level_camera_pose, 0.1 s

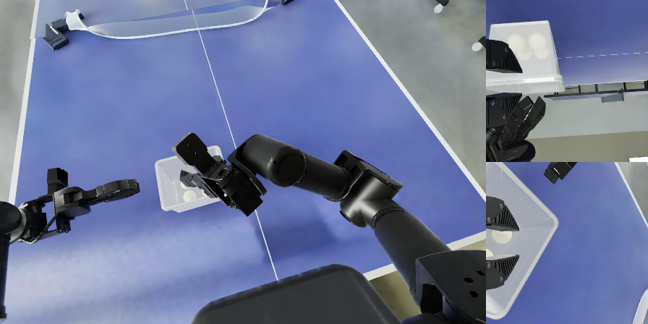R -143 587 254, -55 71 43, 62 0 79, 32. L -303 611 212, 93 15 35, 17 -99 -3, 27. Camera 747, 0 91 42, 100 0 0
R464647314445571543562500579032 L424653303593515535517401497027

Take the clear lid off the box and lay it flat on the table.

R464647313445571543562500579031 L425654302594511531512401499027
